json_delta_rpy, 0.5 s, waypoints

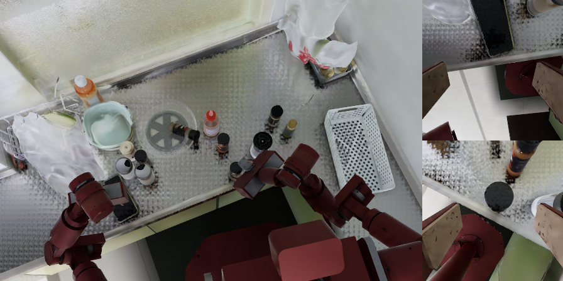R 353 4 152, 35 25 -90, 59 -81 0, 63. L 335 415 195, -1 2 -100, 0 -100 -2, 74. Camera 66 167 1497, 29 -6 -96, -22 -98 0

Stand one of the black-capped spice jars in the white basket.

{"right": {"position": {"x": 25.1, "y": 15.1, "z": -61.8}, "rotation": {"roll": 0.2, "pitch": 0.2, "yaw": -0.4}, "grip": 0.84}, "left": {"rotation": {"roll": -0.1, "pitch": -0.1, "yaw": 0.0}}}
